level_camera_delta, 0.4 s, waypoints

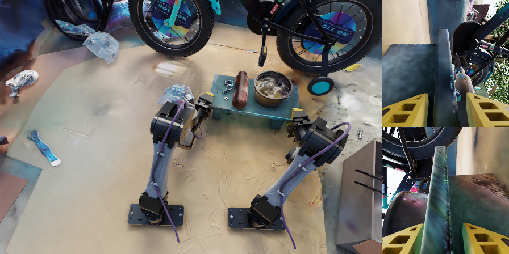R 418 793 550, -10 0 99, -4 100 0, 32. L 76 789 632, 53 -5 85, -3 -100 -4, 33. Camera 890, -1 85 52, 100 1 0

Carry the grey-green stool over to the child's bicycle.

R500504497500501496503 L499518492494502504503
